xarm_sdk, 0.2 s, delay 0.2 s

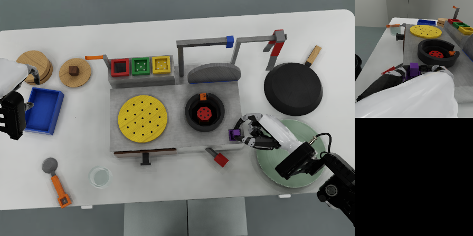R 349 -132 88, 5 95 -31, 100 -4 6, 13, tips -1 129 191, -1 165 211, -15 120 159, -37 126 154, -58 132 150. L 431 315 216, 4 -19 -98, 96 -26 8, 41, tips 5 99 200, 7 173 213, 18 115 159, 40 119 155, 62 123 151. Camera 150 -4 866, 30 1 -95, -5 -100 -3
right.set_servo_cartesian([349.3, -132.2, 88.4, 168.6, -71.3, 98.7])
right.set_gripper_position(114)
right.move_thumb(-0.7, 129.3, 190.9)
right.move_index(-0.8, 164.9, 210.7)
right.move_middle(-15.4, 120.4, 159.3)
right.move_ring(-37.0, 126.1, 154.3)
right.move_little(-58.4, 132.2, 150.3)
left.set_servo_cartesian([430.5, 314.8, 216.0, 175.1, 9.9, 74.2])
left.set_gripper_position(348)
left.move_thumb(5.1, 98.9, 199.7)
left.move_index(6.6, 173.3, 212.6)
left.move_middle(18.3, 114.7, 159.2)
left.move_ring(40.5, 119.3, 155.2)
left.move_little(62.3, 123.1, 151.0)

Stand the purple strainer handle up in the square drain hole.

right.set_servo_cartesian([349.3, -132.2, 85.7, 168.7, -71.4, 98.6])
right.set_gripper_position(230)
right.move_thumb(-0.7, 127.4, 191.8)
right.move_index(-0.4, 167.6, 210.9)
left.set_servo_cartesian([430.5, 314.6, 216.0, 175.1, 10.0, 74.2])
left.set_gripper_position(400)
left.move_thumb(5.1, 99.0, 199.7)
left.move_index(6.6, 173.0, 212.6)
